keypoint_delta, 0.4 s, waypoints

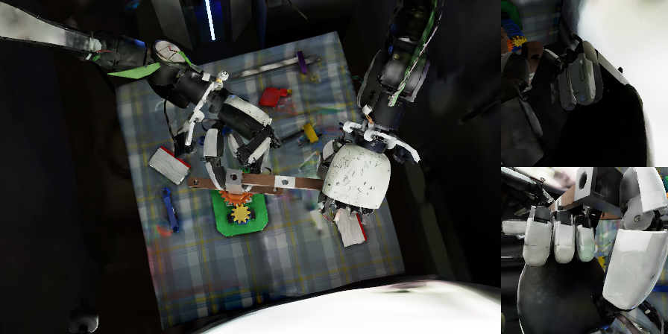R -28 947 162, -6 66 -75, -100 2 10, 24, tips 39 99 71, 40 48 77, 22 77 8, 37 76 -6, 51 75 -20. L 122 913 155, -71 71 2, -5 -2 -100, 16, tips 45 -89 66, 42 -45 68, 27 -70 9, 41 -69 -5, 55 -66 -17. Camera 1104, 0 98 20, 100 0 0

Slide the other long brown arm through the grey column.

R499500499484498499513498497t500500500i500500500 L489499502502502515501502483t500500500
